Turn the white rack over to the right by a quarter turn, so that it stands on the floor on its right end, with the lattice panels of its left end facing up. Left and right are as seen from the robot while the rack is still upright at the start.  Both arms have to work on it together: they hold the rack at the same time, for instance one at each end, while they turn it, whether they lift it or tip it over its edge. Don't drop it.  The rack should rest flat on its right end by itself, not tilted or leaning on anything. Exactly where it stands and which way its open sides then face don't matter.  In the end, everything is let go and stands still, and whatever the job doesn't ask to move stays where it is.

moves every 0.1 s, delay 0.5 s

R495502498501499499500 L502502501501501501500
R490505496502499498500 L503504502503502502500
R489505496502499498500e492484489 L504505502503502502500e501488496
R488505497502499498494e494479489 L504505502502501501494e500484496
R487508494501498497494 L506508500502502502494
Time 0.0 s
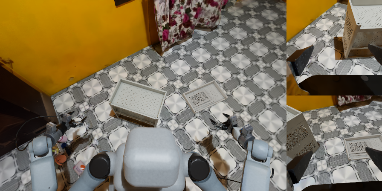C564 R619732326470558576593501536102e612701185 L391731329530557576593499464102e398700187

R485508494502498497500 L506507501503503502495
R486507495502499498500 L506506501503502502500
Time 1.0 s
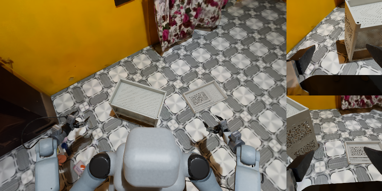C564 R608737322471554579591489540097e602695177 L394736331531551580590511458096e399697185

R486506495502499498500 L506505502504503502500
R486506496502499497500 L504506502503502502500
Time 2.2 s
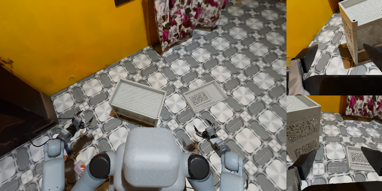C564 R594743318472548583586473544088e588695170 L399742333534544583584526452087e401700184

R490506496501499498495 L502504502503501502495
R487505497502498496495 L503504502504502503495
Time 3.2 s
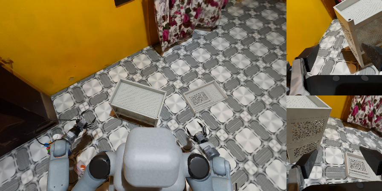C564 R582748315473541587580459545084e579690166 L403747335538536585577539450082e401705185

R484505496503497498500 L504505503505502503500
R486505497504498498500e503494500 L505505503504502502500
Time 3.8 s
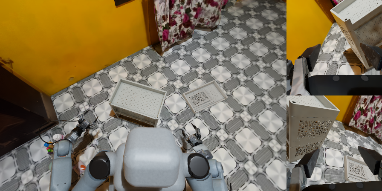C564 R572751312471537588573450546078e579685166 L407750337540531586570550449078e402709187

R488505498504498497500e509496502 L505506502504503503500
R485507496504497496500 L504505503505503503500
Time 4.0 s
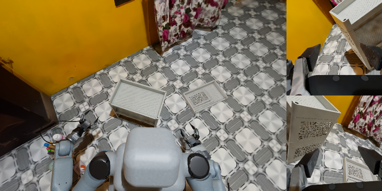C564 R570752312471535589571446544078e579684166 L408751337542529586568552449078e402710187

R485507496503498497500 L505505503505503503500
R489504498503499498500e508498502 L503505502504502502500
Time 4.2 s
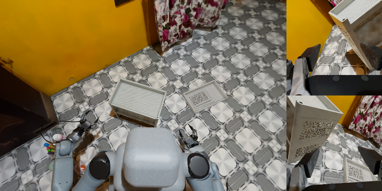C564 R568753312470534589570444545077e580684166 L408752337542528586567555450077e402711188

R489503498504499497495e514497504 L504504502504502502495e507515504
R486507496503498496495 L504504503505503503495e508518505
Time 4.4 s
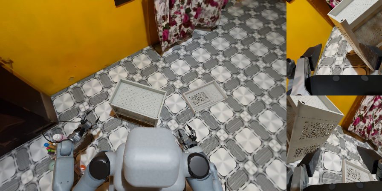C564 R566753312470532590568441544074e580684166 L409753338543527586564558450073e402713188

R486507497503498497500 L505504504506503503500
R487505498504498497500e507506502 L505505503505503503500
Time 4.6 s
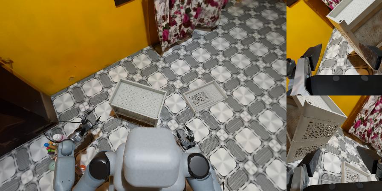C564 R563755311469531590565438544074e581684166 L410754338545525586561561450073e402714189

R487505498505498496500e512504504 L505505502505503503500
R490505498502498498500 L503502502503502502500
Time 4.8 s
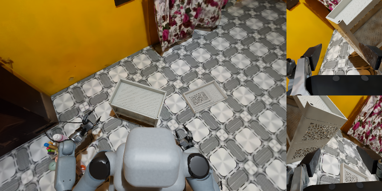C564 R561755311469529591563434542073e581684166 L411755338546523586559564451072e403717190

R491504499502498498494 L503503502504502502494
R489504499504498496494 L505504503505503504494e507516506
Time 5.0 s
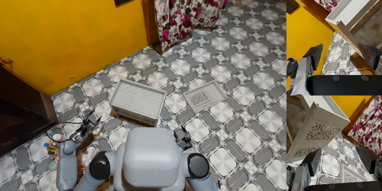C564 R558757310468528591560432542070e582685167 L412756339548521585556567452069e404720191

R487505499505498496500e505509502 L505505503506503504500
R486505499505498496500e510508504 L505503503506504503500
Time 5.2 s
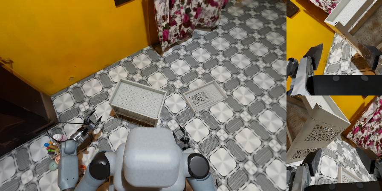C564 R556757310468526591558429540070e583685167 L413757339549520585554570453069e405722192

R488505498504497496500 L503503503505503502500
R489504499504498496495 L504504503505503503500
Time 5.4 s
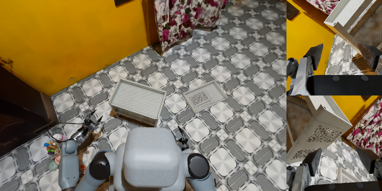C564 R553758309467525591555427540068e584687167 L414757340550518585551573454067e406724193

R487504500505497495495 L506504503506504504500
R487505500505497495500e505512504 L509507499506506505500e412404534
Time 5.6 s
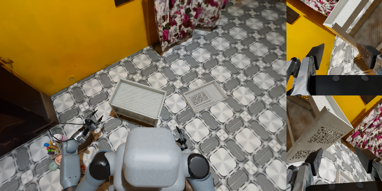C564 R551759309467522592552423538064e584688168 L415759340552516584547576456063e407727194

R487505500505498495500e508511505 L513514495505507505500e434429538
R485505500506497495500 L514516494505508505500e459460535
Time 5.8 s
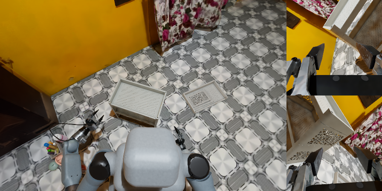C564 R548760309465521591548420536064e585690168 L416759340554514583545579457063e406728195

R485504500506496495500 L510515496505507505500
R487505501506497494500 L506509501506505505500
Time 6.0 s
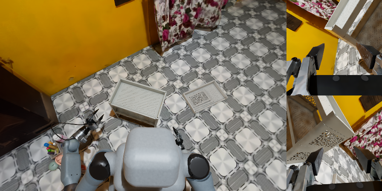C564 R545760309464519591544417535061e585692168 L416758343553511584543582462063e398720198

R490504501505498495500 L505505502505503504500
R490503502505498495500e507512505 L505502502506503504500
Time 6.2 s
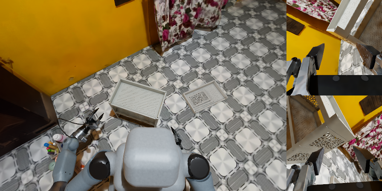C564 R543761309463517591540414532060e586694169 L418758343556508582538586465063e385707204

R489503502506497494500e509512507 L505502502507504505500e489494519
R487503501506496495500 L505503503506505505500e485490523
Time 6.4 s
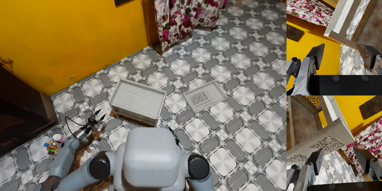C564 R540762309461514591535411529060e586697170 L420761342561508579532589467063e380702209

R490503502505497496500 L505505501505505505500
R492502502505497496500 L504505501505503504500
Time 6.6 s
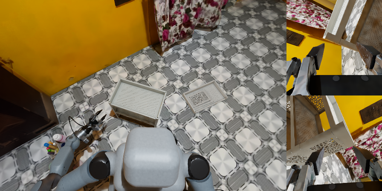C564 R537763309460512591531409526060e586699170 L421763342563507578528591469063e379704211

R493502502505498495500 L503502503505503503500e490492519
R493502502504498495500 L503501503505503503500e486485525
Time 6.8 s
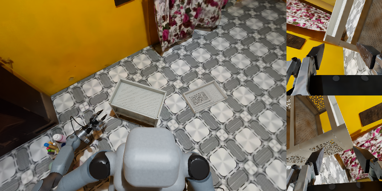C564 R535763309458510590526406523060e587702171 L423762343564504577524594474063e377703214

R493501503504498496500 L504504500504504504500
R494501503504498497500 L504505499504503503500
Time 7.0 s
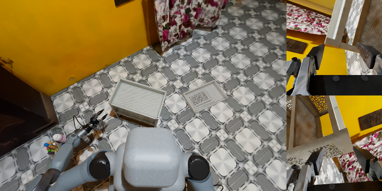C564 R534764309457509590523405520060e588704172 L424763343567505574520595476063e376702217

R496501502503499498500e505506504 L501501502503501502500e491488519
R496501501503499497500 L501500502503501502500e489482524
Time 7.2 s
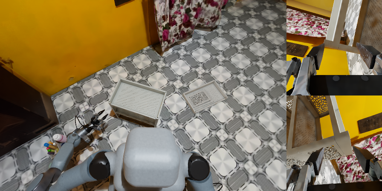C564 R532764310455507589518403516060e588706173 L425763343568502573517597481063e374702221

R495500501503498497500 L504503498502503503500
R496500502503498497500 L503504498503503503500
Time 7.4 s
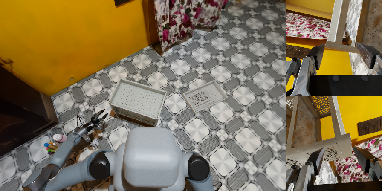C564 R530764310454506588515402514060e588708173 L426764343571502571513598483063e373701224

R496500503503498497500 L503501501504502503500e495494516
R496501503503498497500 L502500503504502503500e494491518
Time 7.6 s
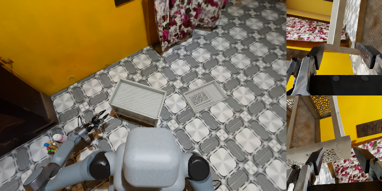C564 R529765311453505588514402512060e588709174 L426764344571501570512598486063e372700226

R496501502504498497500 L504502500503503503500
R495500502504498497500 L502502501503502503500
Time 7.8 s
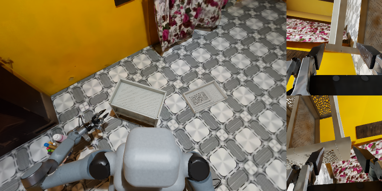C564 R529765311452504588511401511060e589710175 L427764344572501569510599488063e370697230

R495501503503498496500 L502500502504502503500
R496500503503498496500 L502499502505503503500e498499510
